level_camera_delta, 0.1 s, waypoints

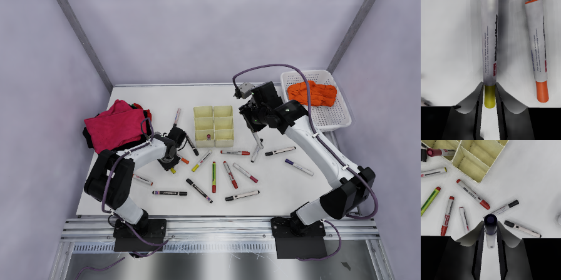R 136 714 487, -30 77 56, 79 -13 60, 14. L -196 939 418, -27 92 27, 75 3 66, 14. Camera 970, -1 86 51, 100 2 0

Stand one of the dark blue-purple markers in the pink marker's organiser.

R420440566536497534486 L503510506503498500486
